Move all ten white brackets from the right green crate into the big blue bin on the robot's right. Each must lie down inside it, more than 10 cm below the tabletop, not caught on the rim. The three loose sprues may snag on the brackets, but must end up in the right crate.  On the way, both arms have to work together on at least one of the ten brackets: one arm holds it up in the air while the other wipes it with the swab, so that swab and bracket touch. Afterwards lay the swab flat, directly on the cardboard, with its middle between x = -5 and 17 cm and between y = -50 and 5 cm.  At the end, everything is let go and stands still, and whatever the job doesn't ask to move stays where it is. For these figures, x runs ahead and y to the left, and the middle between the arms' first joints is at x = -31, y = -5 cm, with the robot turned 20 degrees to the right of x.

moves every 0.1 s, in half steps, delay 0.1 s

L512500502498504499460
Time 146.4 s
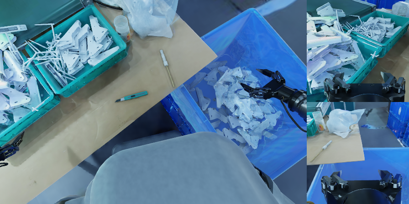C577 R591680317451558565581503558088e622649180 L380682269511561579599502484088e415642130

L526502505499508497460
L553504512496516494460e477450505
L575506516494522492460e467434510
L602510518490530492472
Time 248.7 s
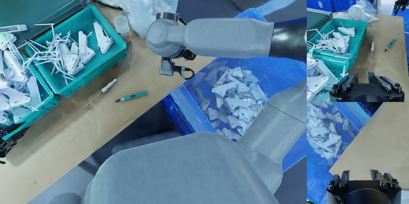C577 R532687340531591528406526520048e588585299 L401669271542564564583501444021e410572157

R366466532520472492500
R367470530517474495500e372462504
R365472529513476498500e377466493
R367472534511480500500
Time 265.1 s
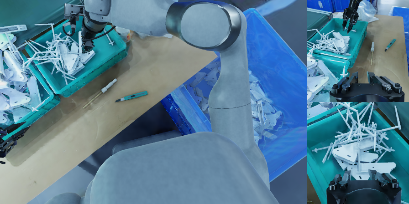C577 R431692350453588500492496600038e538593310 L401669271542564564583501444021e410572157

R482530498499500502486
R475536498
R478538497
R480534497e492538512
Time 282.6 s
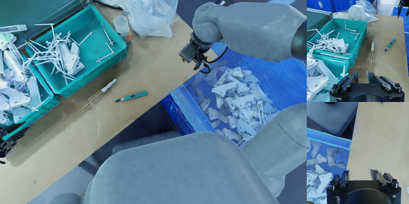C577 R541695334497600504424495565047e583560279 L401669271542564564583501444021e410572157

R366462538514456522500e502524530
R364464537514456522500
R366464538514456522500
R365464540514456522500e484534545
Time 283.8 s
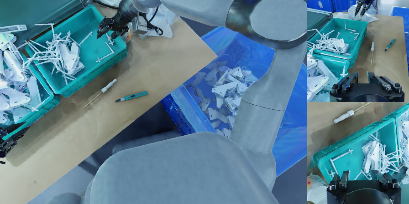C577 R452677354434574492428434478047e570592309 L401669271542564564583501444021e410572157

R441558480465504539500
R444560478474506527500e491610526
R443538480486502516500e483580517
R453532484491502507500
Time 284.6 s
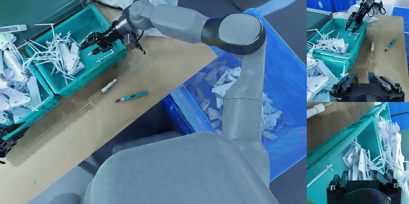C577 R432693347416550479450414498047e564619318 L401669271542564564583501444021e410572157

R499498504
hold
hold
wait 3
R490504499501502503470
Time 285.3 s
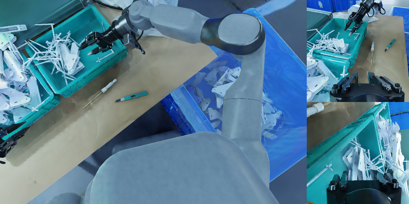C577 R432693348416550479450414498047e563619318 L401669271542564564583501444021e410572157

R482508498501502503470
R472516488499502502480
R463518491501504503495
R465520492
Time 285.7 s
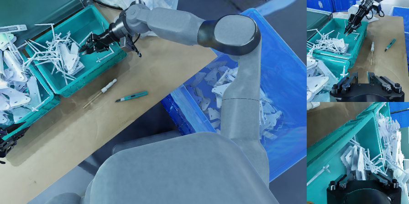C577 R427695347414548482451413498019e561621318 L401669271542564564583501444021e410572157

R469518491
R477512498e489526502
R485510499e496524501
R493504502
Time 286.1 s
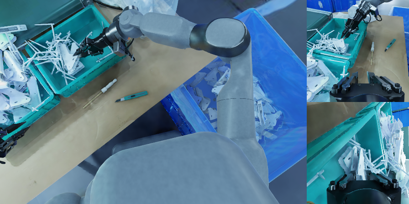C577 R422698345414548482451413498019e557624319 L401669271542564564583501444021e410572157

hold
hold
hold
hold
R500500500500500500482
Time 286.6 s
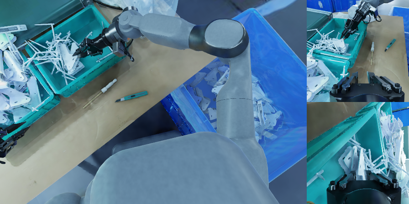C577 R421699345414548482452412498019e557626319 L401669271542564564583501444021e410572157

R502498501500500500482
R503498499500500500491
R504506499
R513500494499500496500
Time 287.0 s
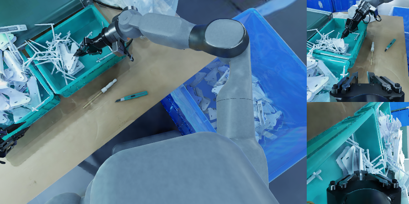C577 R421697345414547482452412498004e557625319 L401669271542564564583501444021e410572157

R520494490
R529490485499498496497e530494498
R533488480498496495498e535494497
R532484475496496494498
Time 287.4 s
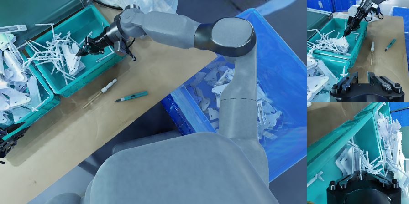C577 R424695344414549482451413499003e560624318 L401669271542564564583501444021e410572157

R530482474498496495498
R528468476501496503499
R526454479504498508499
R517436487497502514499
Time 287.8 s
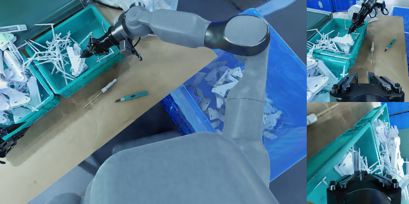C577 R431690340415550480450414498002e568621317 L401669271542564564583501444021e410572157

R506424487489504519499e545516492
R503436492485504518499e536524494
R503450492487502514499
R501466492490502509499
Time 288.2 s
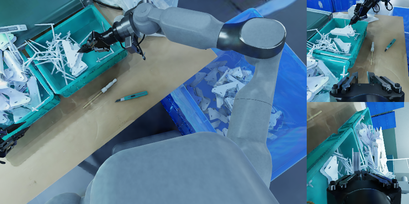C577 R432676339410538480460408506002e576622316 L401669271542564564583501444021e410572157

R502476494494502506499
R501488496
R501494498
Re504510499
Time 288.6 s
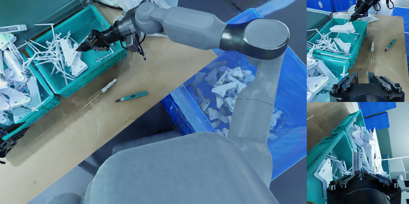C577 R432673339408534480464407510002e578622315 L401669271542564564583501444021e410572157

Re504510499
hold
hold
hold
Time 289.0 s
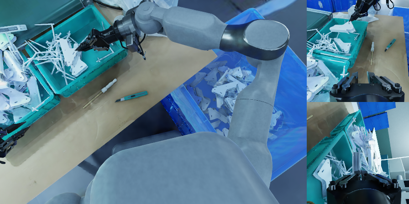C577 R432672338408534480464407510002e579623315 L401669271542564564583501444021e410572157

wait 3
R513498500502500501499
R525496502506502502499
R547488504510504501499
R566482500515504501499
R594476503520506503499
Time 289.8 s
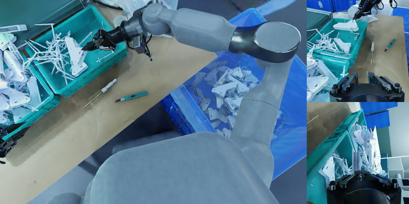C577 R440671339407534484465407505002e587623312 L401669271542564564583501444021e410572157

R613476499523508502499e615512438
R625472499525510502499e622520422
R625468495526508505499
R627474495524508504499
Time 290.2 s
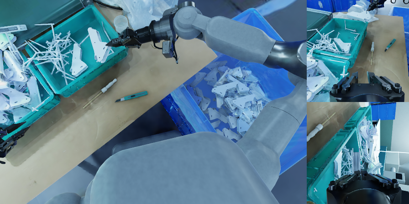C577 R465666341406535497465407490002e610624298 L401669271542564564583501444021e410572157

R629476494524508504499
R632482493526510505499e591522379
R632490493523512506499e579524371
R630502486520514505499
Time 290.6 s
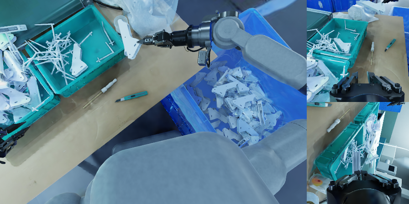C577 R493662342406531511467409475002e630626274 L401669271542564564583501444021e410572157

R632508487520514505499
R631516484518514508499
R631528484516518508499
R628540479514518509499
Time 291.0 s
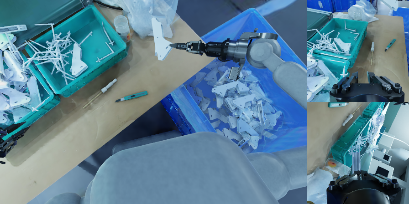C577 R522664339406524525468412464002e640626247 L401669271542564564583501444021e410572157

R626544478513518511499
R628558479509520510499e500456434
R627562476509520510499e495450458
R621576470506518508499
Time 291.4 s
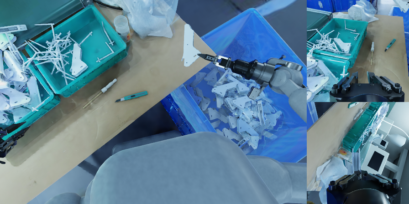C577 R548672334409512540470414458002e642621230 L401669271542564564583501444021e410572157

R619582469504518508499
R611590467501516504499
R607598465497514501499
R592608460494508498499e500500555
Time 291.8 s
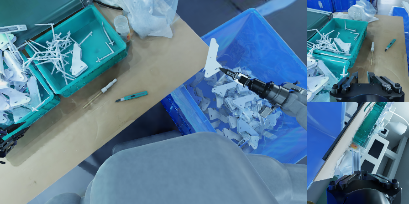C577 R571688327414505550471414458002e641617229 L401669271542564564583501444021e410572157

R583614457491506495499e500506568
R568624452485500488499
R558628448482496485499
R539630450479492482499
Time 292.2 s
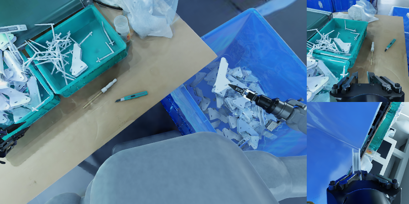C577 R586711317415512551466413465002e641620241 L401669271542564564583501444021e410572157

R525634447476488479499
R512632447474486478499
R504632446471484475499
R499630447471482475499
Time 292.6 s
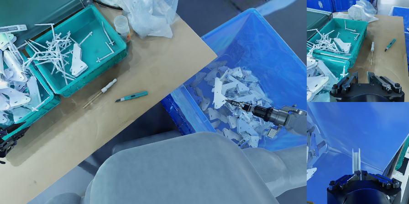C577 R589738307414534539455414477002e639627253 L401669271542564564583501444021e410572157

R497626448472482476499
R498620451474484478499
R500610458475486481499e486554527
R502598469482490485499e485560518
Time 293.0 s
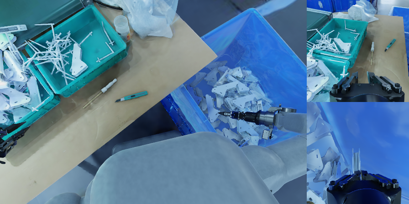C577 R588761298417552522445418486002e636634262 L401669271542564564583501444021e410572157

R501584484490494492499
R504570489495496496499
R505558498
R510542495
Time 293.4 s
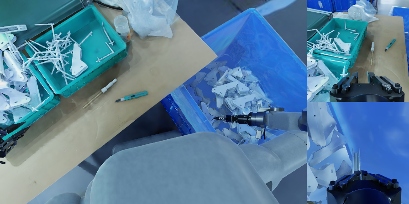C577 R587780294420559513440421490002e632647267 L401669271542564564583501444021e410572157

R506528496
R506514500
R503506499
hold
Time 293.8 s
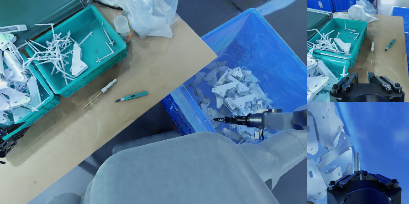C577 R588785293420559512440421490002e630653268 L401669271542564564583501444021e410572157

hold
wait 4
R500500500498500499518
R502500501498500499518
R511502500499500491514
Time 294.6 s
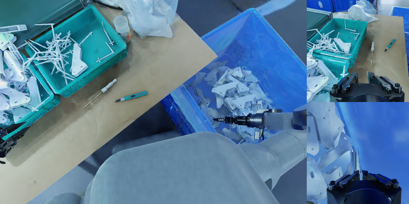C577 R588785293421560512439421491010e630652268 L401669271542564564583501444021e410572157

R520504498497500484500
R532486494495500473500
R541472493494500462500
R513422506497502472500
